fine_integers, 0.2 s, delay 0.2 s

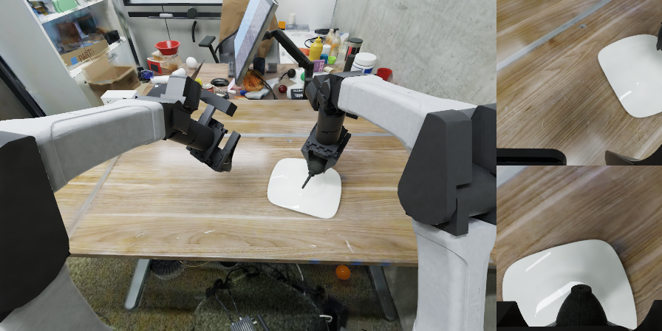R 442 -157 85, 25 -17 -95, -56 -83 0, 43. L 424 116 120, 49 -45 -75, -67 -74 1, 74. Camera 13 24 542, 69 2 -73, 2 -100 -1
44218,-15709,8534,28811,-8862,4474,4323,42357,11639,12013,25382,-9644,9503,7400

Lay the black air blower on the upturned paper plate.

44360,-14286,5420,29112,-8073,4253,3922,42335,11639,11990,25382,-9643,9493,7396
